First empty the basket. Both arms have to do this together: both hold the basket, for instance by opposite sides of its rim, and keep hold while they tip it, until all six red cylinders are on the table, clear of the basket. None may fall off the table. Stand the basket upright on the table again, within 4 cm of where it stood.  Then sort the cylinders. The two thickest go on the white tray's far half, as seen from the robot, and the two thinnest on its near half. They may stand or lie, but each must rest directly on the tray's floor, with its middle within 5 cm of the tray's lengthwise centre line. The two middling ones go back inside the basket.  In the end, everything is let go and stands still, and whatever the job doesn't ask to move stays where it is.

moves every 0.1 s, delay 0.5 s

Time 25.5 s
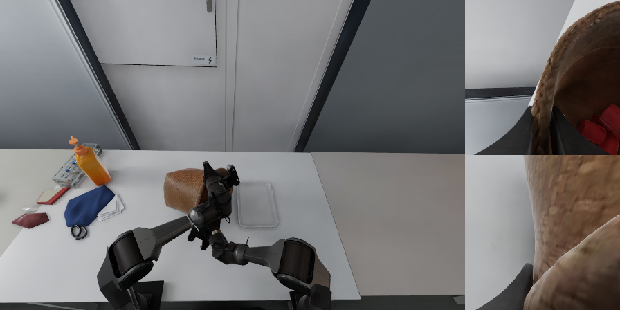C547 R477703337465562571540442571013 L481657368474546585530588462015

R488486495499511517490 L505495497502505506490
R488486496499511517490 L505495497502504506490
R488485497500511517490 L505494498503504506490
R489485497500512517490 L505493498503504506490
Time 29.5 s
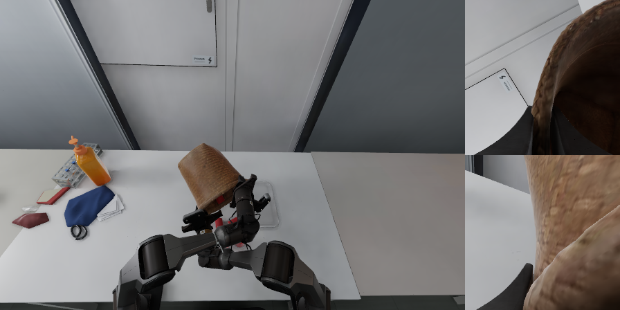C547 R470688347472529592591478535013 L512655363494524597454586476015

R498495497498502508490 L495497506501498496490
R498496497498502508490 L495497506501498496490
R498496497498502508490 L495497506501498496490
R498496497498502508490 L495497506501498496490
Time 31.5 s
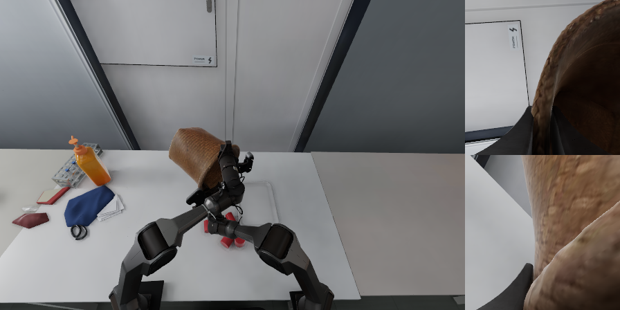C547 R471686375464524590566438542013 L493636389479510597497599489015

R499493527506485481490 L449494512514485469490
R498491524506485481490 L449495508514484469490
R498488520505486480490 L450497503514484469490
R498485517505487479490 L450499499514485469490
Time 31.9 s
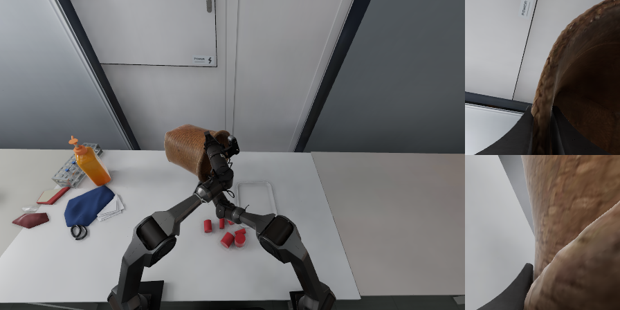C547 R474687389459525587538417542013 L477632399468507594528596502015

R497480511504487478490 L451500493514485468490
R496475506503487478490 L451499487513485467490
R495470496502489477490 L453499480512486466490
R495467489501490476490 L454499475511487466490
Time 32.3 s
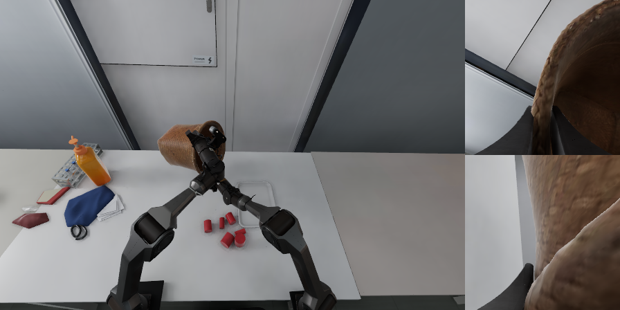C547 R476686400451528583506407536013 L462631402455507589552583520015

R496465480500493475490 L458503469510489465490
R497462474500494474490 L461504465510490464490
R496464464498496474490 L464509459508491464490
R496468458497497474490 L468514455507492464490
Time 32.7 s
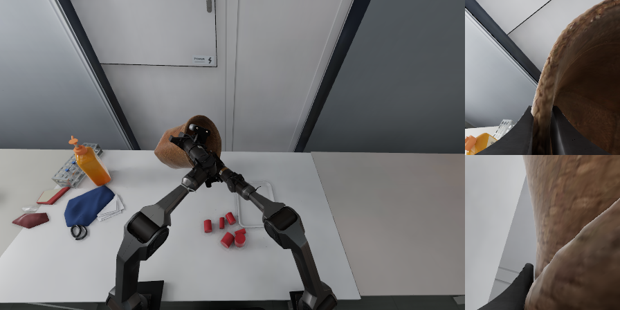C547 R477681406448536578472407525013 L448633400444513582569561537015

R495478452495498474490 L472526452505492464490
R494486450494499474490 L476535451504492464490
R492499451493500477490 L479546454502493467490
R490509453493501479490 L482552458501493469490
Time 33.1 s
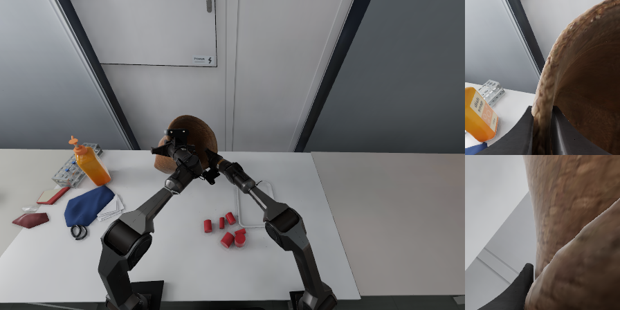C547 R477671403454548574440421514012 L435635390441528576580533550015

R487519460492501483490 L483555466500494473490
R485524465492502486490 L484555471499494477490
R487522472493503490490 L488545480500494481490
R490519478494504494490 L492536487501495484490
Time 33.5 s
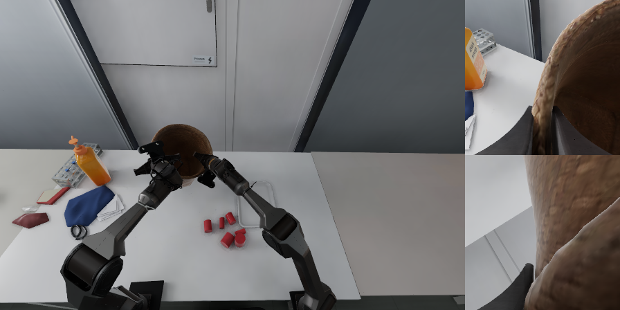C547 R475663391467562572416447507012 L425645373448546572582503557015

R494513483496505497490 L496525495502497487490
R495509485496506499490 L497518499503497489490
R497506487496505500490 L499512500503497491490
R498507487495505501490 L500511499502496492490
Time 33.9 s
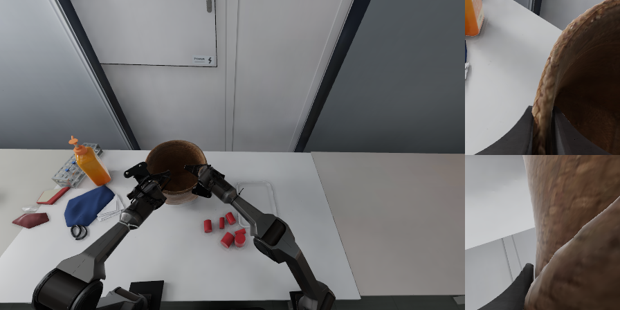C547 R472670381481570568405469505012 L419663362459560568579485560015

R498508487494504502490 L500510498501496493490
R498509487494504502490 L500509498500496494490
R498509487494504502490 L501509498500496494490
R498509487494504502490 L501509498500495494490
